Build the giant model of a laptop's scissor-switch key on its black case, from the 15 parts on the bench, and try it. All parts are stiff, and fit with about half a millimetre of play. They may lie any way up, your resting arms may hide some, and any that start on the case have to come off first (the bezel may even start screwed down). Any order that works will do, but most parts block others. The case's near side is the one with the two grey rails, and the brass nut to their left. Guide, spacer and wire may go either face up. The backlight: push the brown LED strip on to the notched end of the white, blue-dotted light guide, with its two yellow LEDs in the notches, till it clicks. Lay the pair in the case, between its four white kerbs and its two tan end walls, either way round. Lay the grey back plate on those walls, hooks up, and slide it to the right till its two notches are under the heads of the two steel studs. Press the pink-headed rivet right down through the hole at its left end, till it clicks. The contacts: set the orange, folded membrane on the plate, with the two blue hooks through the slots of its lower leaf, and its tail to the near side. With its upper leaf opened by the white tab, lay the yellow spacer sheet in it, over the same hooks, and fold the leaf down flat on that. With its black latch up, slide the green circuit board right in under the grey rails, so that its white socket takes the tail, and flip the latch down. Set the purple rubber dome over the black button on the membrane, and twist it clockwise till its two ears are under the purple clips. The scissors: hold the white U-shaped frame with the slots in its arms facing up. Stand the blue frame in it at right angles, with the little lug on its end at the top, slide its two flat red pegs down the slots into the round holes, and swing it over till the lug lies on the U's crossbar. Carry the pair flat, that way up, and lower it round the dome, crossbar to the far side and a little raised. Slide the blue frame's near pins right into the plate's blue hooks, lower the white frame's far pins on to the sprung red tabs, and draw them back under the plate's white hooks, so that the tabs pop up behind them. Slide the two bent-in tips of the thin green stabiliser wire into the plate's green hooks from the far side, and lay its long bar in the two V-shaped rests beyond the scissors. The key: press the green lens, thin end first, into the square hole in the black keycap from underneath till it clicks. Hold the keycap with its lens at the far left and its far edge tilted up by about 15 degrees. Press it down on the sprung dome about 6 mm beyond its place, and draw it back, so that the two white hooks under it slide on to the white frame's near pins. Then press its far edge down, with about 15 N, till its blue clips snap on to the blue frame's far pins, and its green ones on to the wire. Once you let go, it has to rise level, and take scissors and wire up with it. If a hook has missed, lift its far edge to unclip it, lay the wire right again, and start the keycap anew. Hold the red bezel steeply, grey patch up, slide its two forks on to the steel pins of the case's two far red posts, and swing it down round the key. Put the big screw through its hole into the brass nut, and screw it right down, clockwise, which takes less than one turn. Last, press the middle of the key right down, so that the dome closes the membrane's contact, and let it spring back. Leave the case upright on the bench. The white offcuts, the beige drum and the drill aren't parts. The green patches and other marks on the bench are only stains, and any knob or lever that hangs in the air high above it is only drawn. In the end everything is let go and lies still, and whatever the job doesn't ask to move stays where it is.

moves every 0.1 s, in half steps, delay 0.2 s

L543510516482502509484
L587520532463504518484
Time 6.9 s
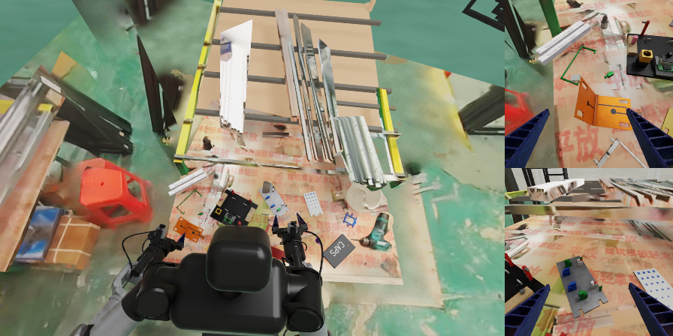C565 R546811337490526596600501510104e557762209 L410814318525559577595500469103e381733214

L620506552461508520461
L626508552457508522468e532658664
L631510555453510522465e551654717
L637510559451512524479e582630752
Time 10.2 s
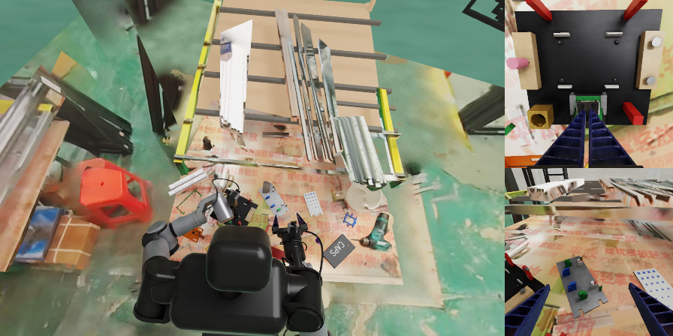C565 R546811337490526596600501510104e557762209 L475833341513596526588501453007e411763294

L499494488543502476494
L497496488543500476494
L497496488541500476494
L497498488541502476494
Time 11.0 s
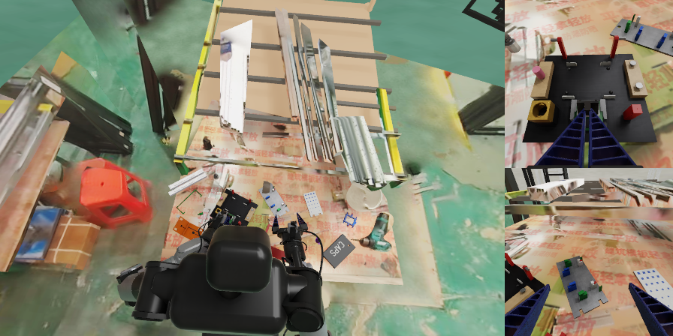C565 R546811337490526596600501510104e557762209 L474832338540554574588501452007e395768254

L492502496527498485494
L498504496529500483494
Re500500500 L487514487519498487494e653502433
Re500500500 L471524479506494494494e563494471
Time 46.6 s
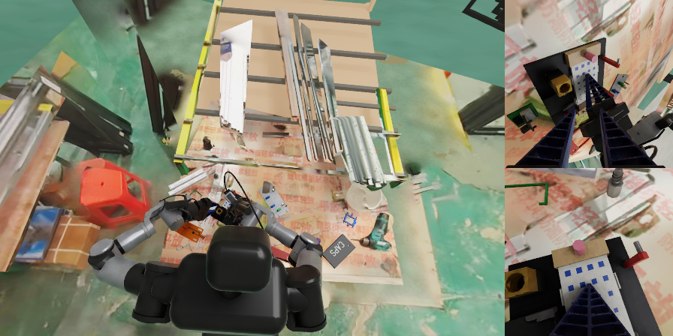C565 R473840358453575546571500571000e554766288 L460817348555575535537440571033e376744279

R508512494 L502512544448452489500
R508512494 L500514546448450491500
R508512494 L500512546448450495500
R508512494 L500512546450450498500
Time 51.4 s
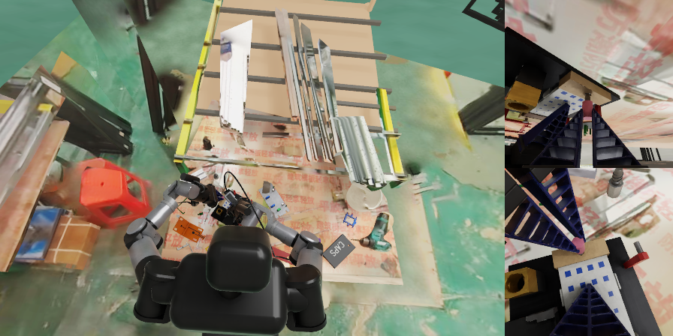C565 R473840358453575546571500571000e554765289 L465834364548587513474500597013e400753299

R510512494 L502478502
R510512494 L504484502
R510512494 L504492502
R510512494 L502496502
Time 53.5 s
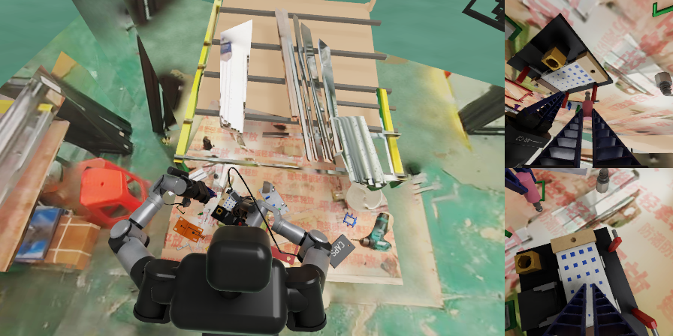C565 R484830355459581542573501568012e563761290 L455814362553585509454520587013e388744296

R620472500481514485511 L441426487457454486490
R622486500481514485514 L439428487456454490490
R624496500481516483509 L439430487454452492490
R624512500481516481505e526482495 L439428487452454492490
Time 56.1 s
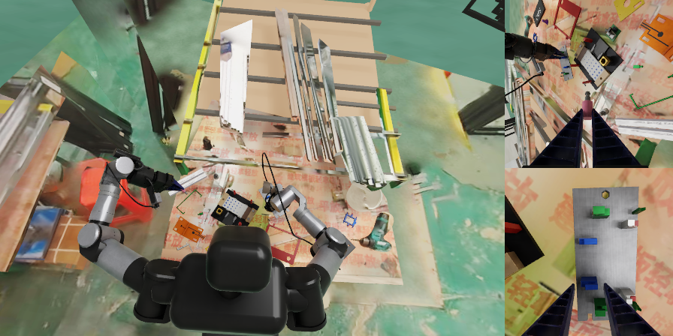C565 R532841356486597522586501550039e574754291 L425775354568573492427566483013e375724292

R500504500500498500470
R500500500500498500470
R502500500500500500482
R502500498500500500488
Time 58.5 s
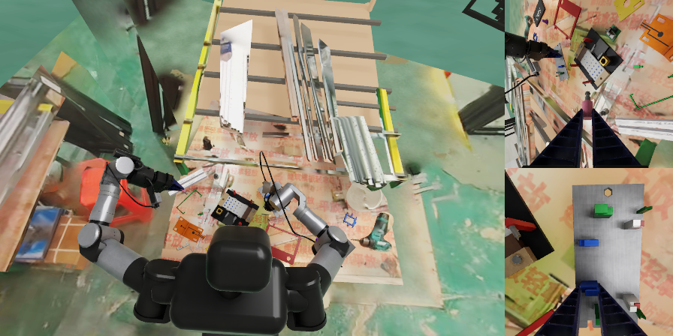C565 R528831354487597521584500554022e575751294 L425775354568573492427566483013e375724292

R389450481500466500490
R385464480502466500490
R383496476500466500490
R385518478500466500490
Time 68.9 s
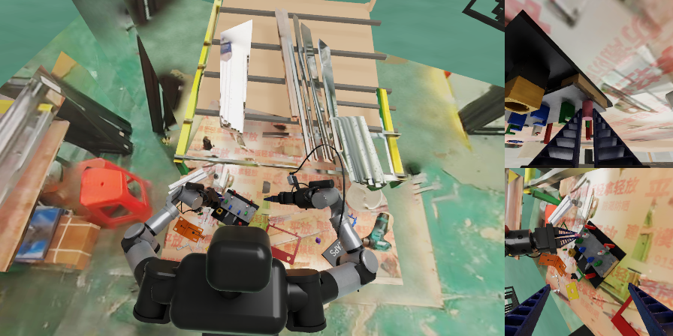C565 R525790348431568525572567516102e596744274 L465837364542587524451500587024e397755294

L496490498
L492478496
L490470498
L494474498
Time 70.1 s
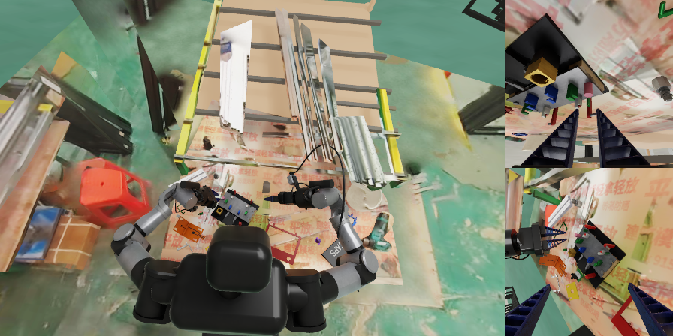C565 R525790348431568525572567516102e596744274 L461825362542587524451499587025e390750293

L500494500
hold
hold
hold
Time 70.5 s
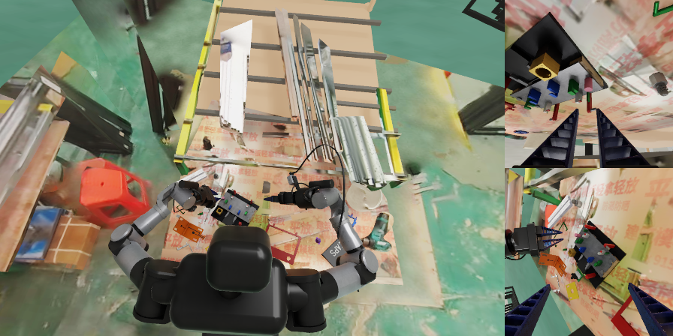C565 R525790348431568525572567516102e596744274 L460822362542587524451499587025e387748292

L466506456505522526528
L434514415510546551528
L427516396507558556540
L429514394503558556530
L429514396497560556531
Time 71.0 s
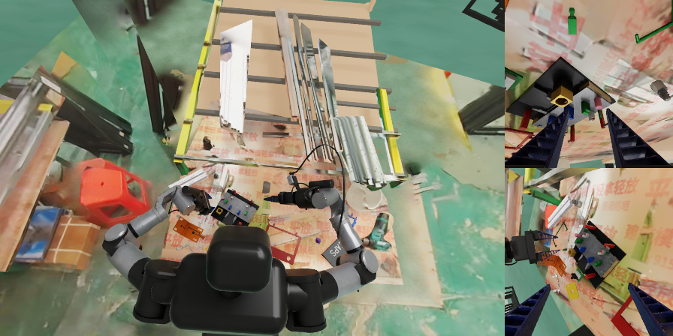C565 R525790348431568525572567516102e596744274 L448825348521596520478485596063e383744292

L429514396493562554518e496496498
L425514400487560553508e502506498
L427516394479558551500
L463508440489534527500
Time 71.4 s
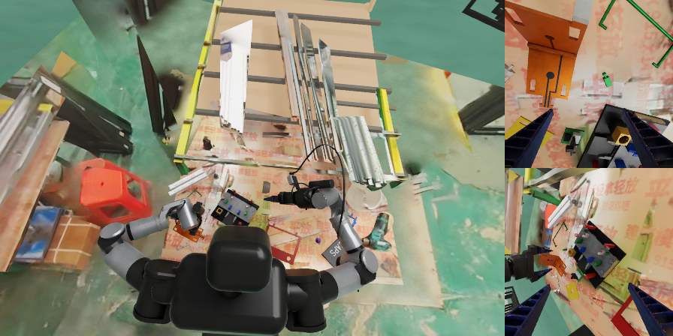C565 R525790348431568525572567516102e596744274 L434827329491599514522488597093e381740291

L493502484498508506500
hold
hold
hold
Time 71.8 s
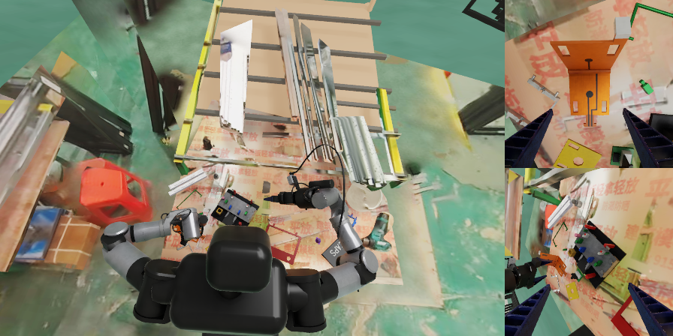C565 R525790348431568525572567516102e596744274 L427829319477597511542500591094e382742292

L500512504
L498524504
L496530500
L494530500
L496524500
L496524500
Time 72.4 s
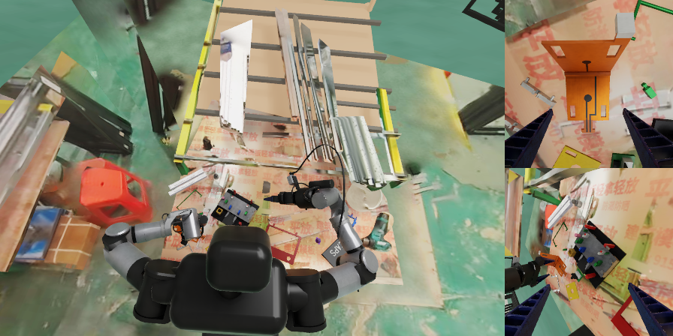C565 R525790348431568525572567516102e596744274 L426833320477597511542499591094e383743291

L496528500
L496530500
L496528500
L498516500
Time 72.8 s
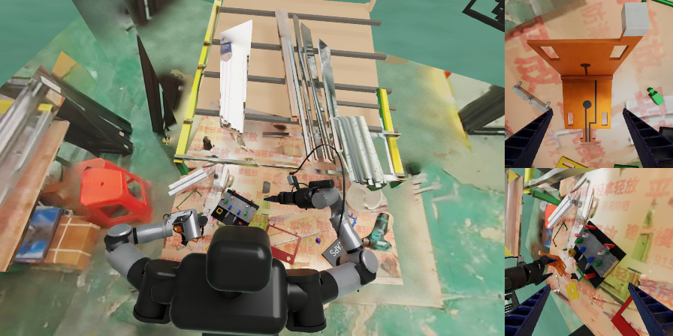C565 R525790348431568525572567516102e596744274 L425839320477597511542500591094e383745291

L496514498
L498518500
L496520498
L498514498
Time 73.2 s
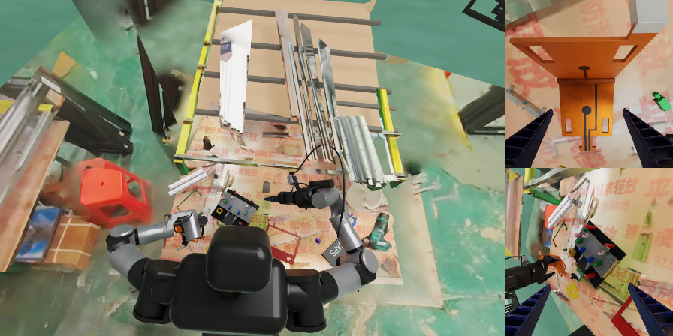C565 R525790348431568525572567516102e596744274 L425843321477597511542500591094e384746290

L500508498
L500506500
L500504500500502500470
L500502498500502500470
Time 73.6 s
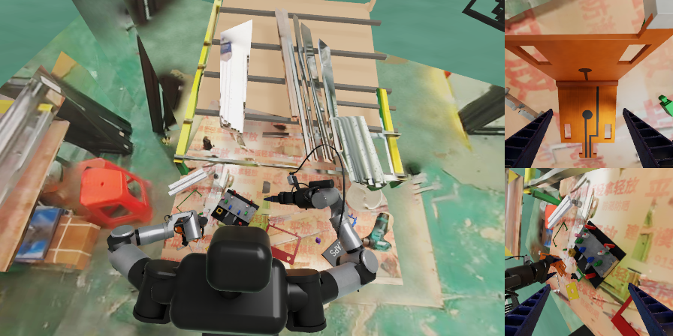C565 R525790348431568525572567516102e596744274 L424844321477597511541500591094e385747290

L500502498500502500482
L500502498500500500488
L500502498500500500488
L500502498500500500488
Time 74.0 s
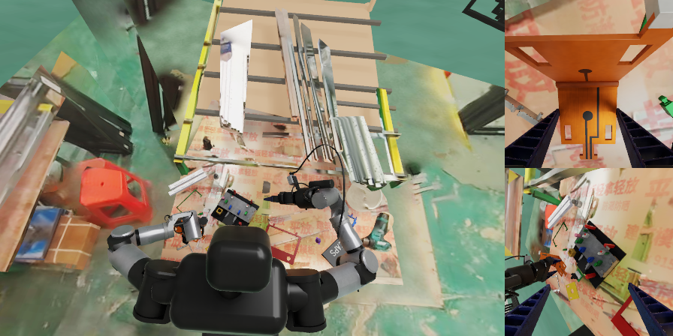C565 R525790348431568525572567516102e596744274 L424845321477597511542500591076e384747290

L500490498
L500478498
L502478500
L504478502
L502474500
L502478502
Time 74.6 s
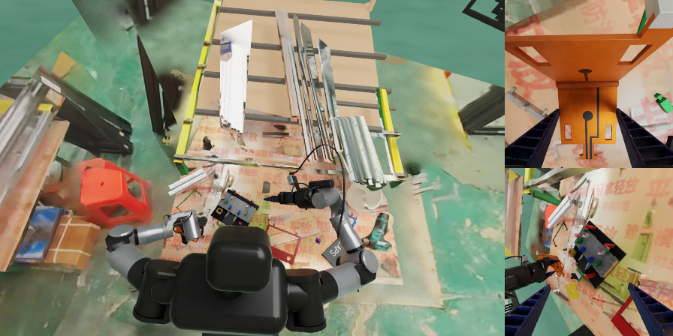C565 R525790348431568525572567516102e596744274 L424841320477597511542500591076e384746290

L502488502
hold
hold
hold
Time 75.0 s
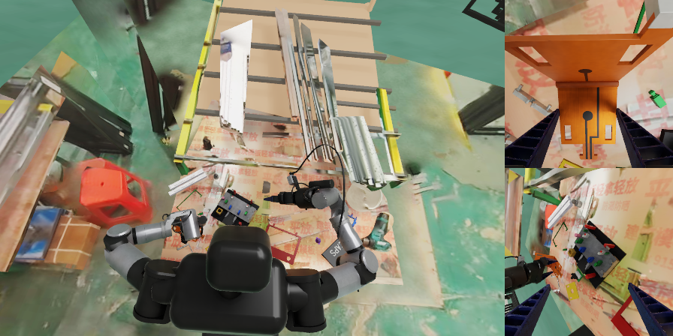C565 R525790348431568525572567516102e596744274 L424838320477597511542500591076e383744291

hold
L535476522496528498490
L570454541492556496490
L589450554494564492490
L584458550496564494490
L582464552498564496490
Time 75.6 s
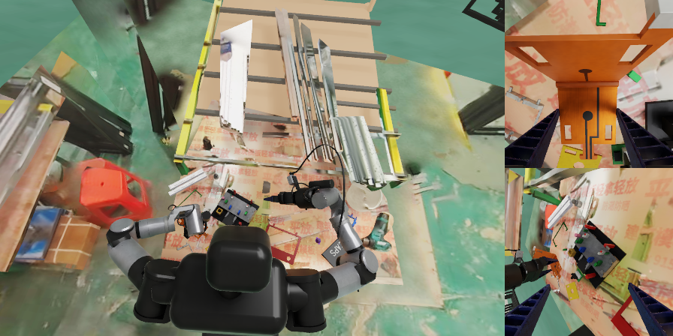C565 R525790348431568525572567516102e596744274 L434832325482598513565502576076e387742297

L584468550498562496490
L584474552500562496490e550500537
L584478552502564496490e550502533
L584482550504562496490
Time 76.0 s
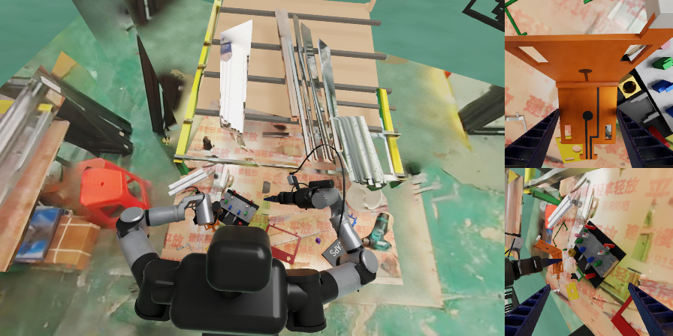C565 R525790348431568525572567516102e596744274 L451824336493598517593501537076e396739307

L584484552506562498490
L582490548506562500490
L582494550508562498490
L576510548508558498490
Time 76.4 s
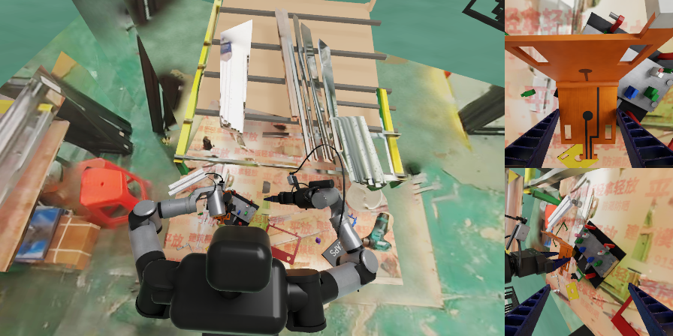C565 R525790348431568525572567516102e596744274 L469821346504598520599498489076e407739313

L572522546510554500490
L541546526506530500490
L509562510502508500490e525538487
L492544500
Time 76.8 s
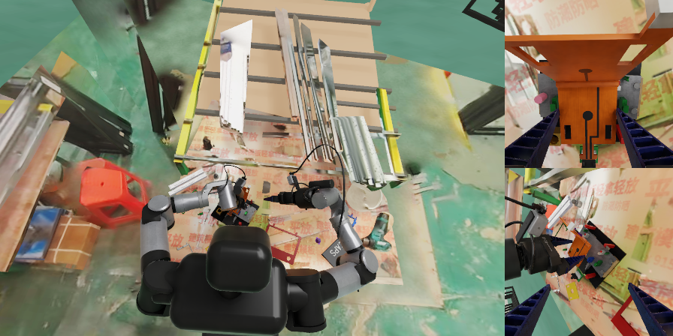C565 R525790348431568525572567516102e596744274 L485823355514596523587499450076e418738317

L500514498
L504500504
hold
hold
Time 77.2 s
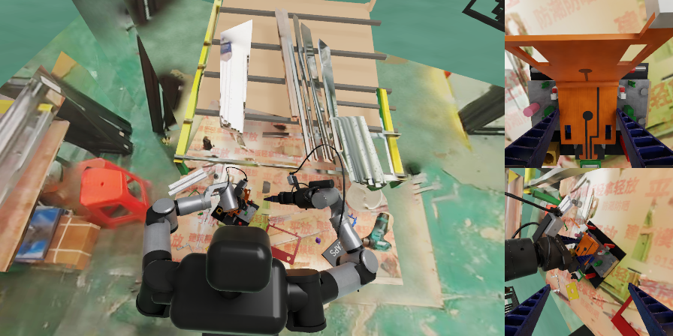C565 R525790348431568525572567516102e596744274 L485830356514596522586500449076e420742316

hold
L502504500
L500508500
L500512500
L498512498
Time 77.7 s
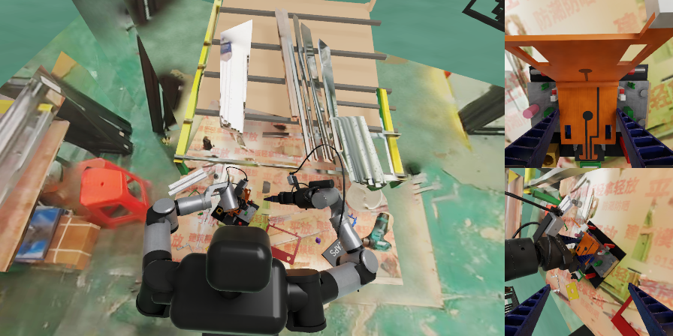C565 R525790348431568525572567516102e596744274 L485830356514596523586500449076e420743315

L496510496
L494508492
L496508494
L498510498
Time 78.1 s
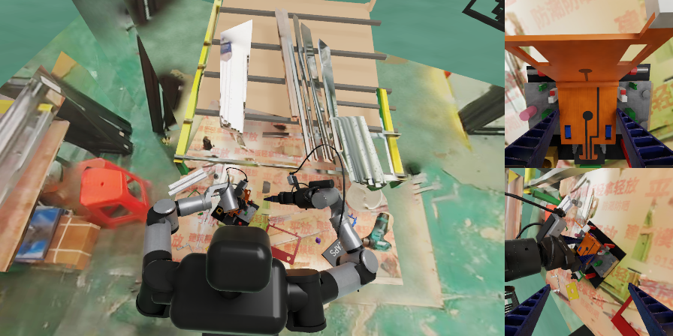C565 R525790348431568525572567516102e596744274 L485832356514596523586500449076e421743315

L500512500
L498512498
L498512498
L498512498
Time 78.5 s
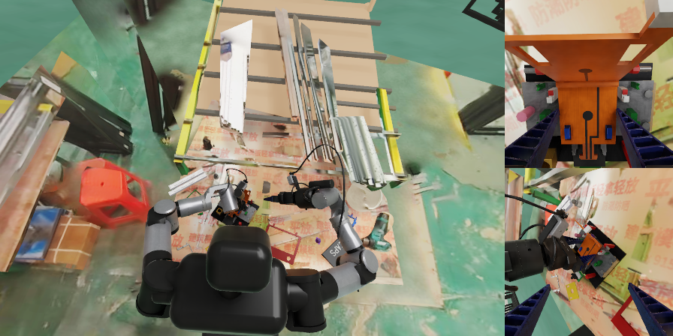C565 R525790348431568525572567516102e596744274 L485834355514596523586500449076e421744315

L498512500
L500512500
L500512500
L500510500
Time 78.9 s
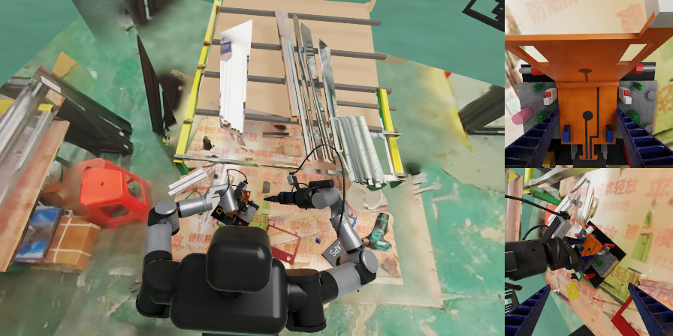C565 R525790348431568525572567516102e596744274 L485836355514596523586500449076e421745314

L500508500
L500508500
L500506500
hold
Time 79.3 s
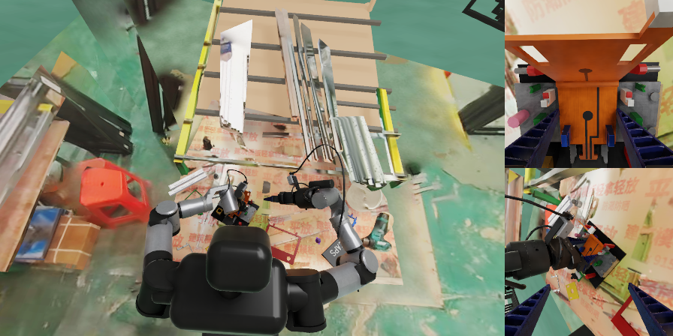C565 R525790348431568525572567516102e596744274 L485837355514596523586500449076e422746314

hold
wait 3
L500500500500500502514
L500500500500500502513
L498500498500500500509
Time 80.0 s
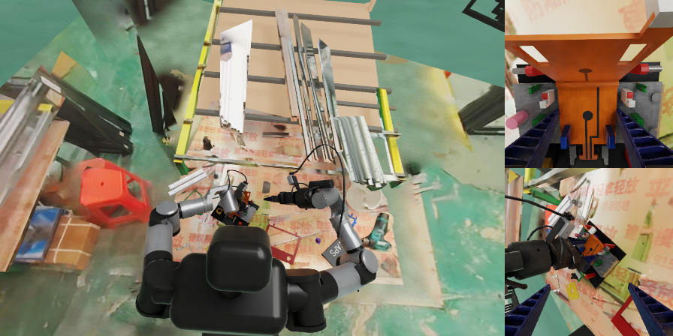C565 R525790348431568525572567516102e596744274 L485838355514596523586500449078e422746314

L496500498
L496488496
L496478496
L498470496
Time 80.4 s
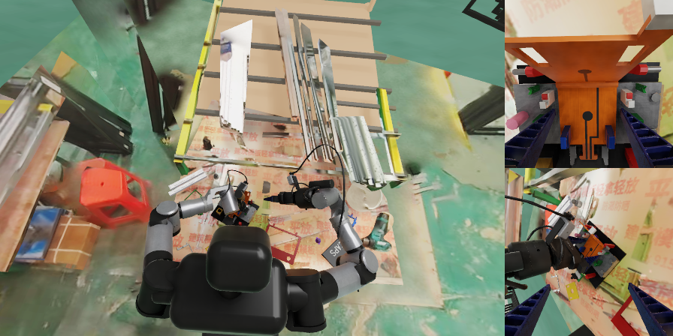C565 R525790348431568525572567516102e596744274 L485837355514596523586500448087e422745314

L498472494
L498472494
L496472496
L498470496
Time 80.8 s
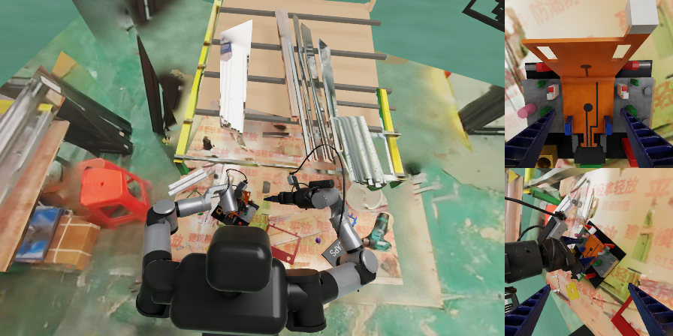C565 R525790348431568525572567516102e596744274 L484832355514596523586500448087e420744315

L498470496
L498470494
L498470494
L498470494
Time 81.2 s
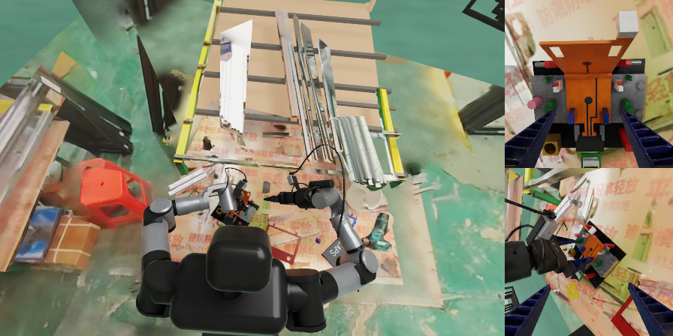C565 R525790348431568525572567516102e596744274 L484826354514596523586500448087e418741316

L498480498
L498492500
hold
hold
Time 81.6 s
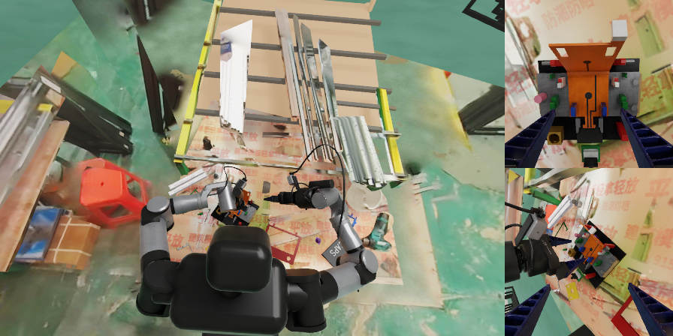C565 R525790348431568525572567516102e596744274 L484822353514596523586500448087e416739316

L478506453496508506500
L456512410492518510500
L450518385487522511505
L449514387489522511505
L451514389489524511505
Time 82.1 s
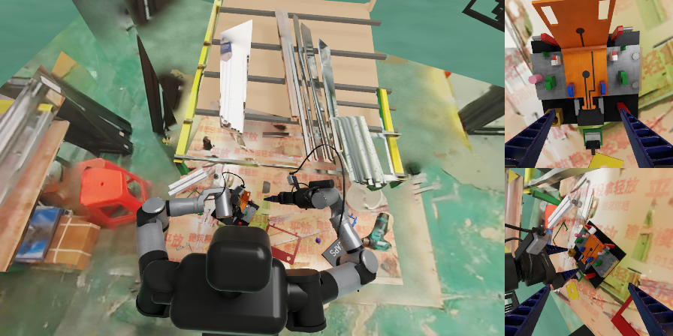C565 R525790348431568525572567516102e596744274 L478823342511598518581502442088e411739315

L449516389487524511500e463520472
L449514389488522509500e464522468
L451514389488522507500
L449514389488522507500
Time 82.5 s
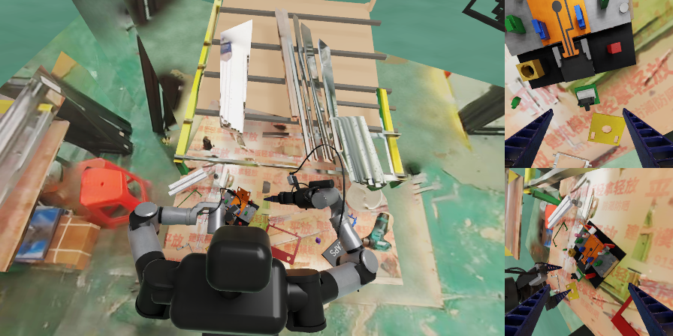C565 R525790348431568525572567516102e596744274 L466826317504600508569503428093e402741310

L447514387488522507500
L469508432492514506500
L491504478496504502500
Le498508494
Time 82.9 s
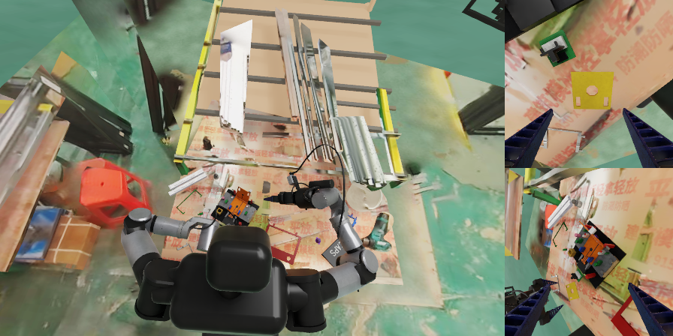C565 R525790348431568525572567516102e596744274 L457828299501600501559500419093e397743305

hold
hold
hold
hold
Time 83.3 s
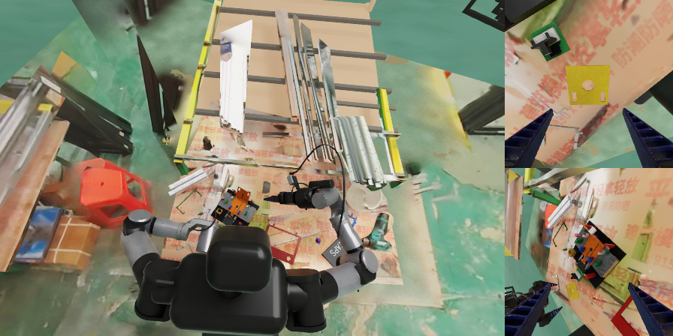C565 R525790348431568525572567516102e596744274 L457829297500600500558500419093e396744304

L500512500
L500524500
L498530498
L498530498
L498524498
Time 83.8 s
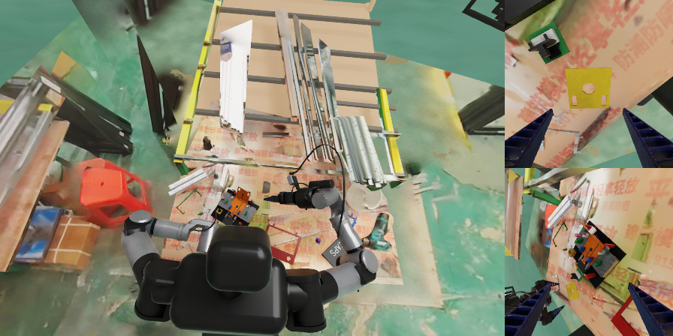C565 R525790348431568525572567516102e596744274 L457832298500600500558500419093e397745303

L498524496
L500528498
L500530498
L498526498
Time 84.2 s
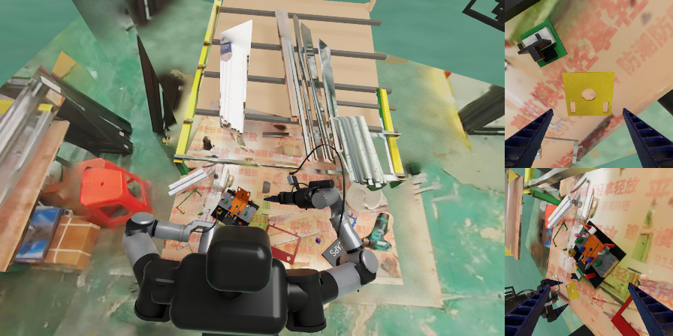C565 R525790348431568525572567516102e596744274 L457838298500600500558500419093e397748302

L498516498
L498516498
L500518498
L498520496
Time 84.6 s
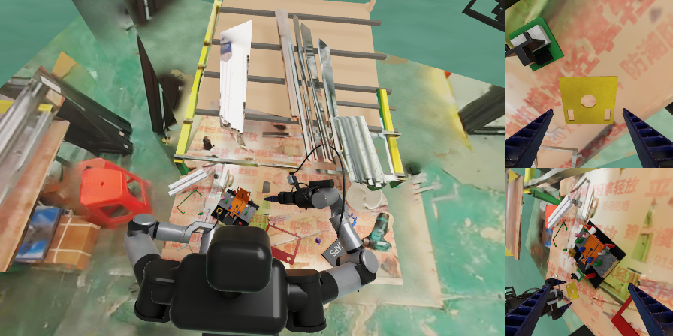C565 R525790348431568525572567516102e596744274 L457841298500600500558500419093e398749301

L500512498
L498508498
L500506498
L500504498500500500470
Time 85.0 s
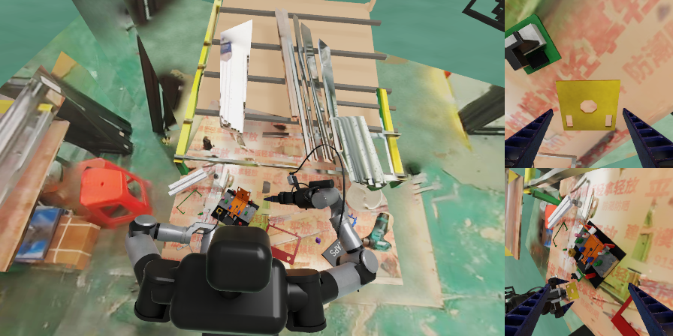C565 R525790348431568525572567516102e596744274 L457844298500600500558500419093e399751301

L500502498500500500470
L500500498500500500482
L500500496500500500489
L500500496500500500489
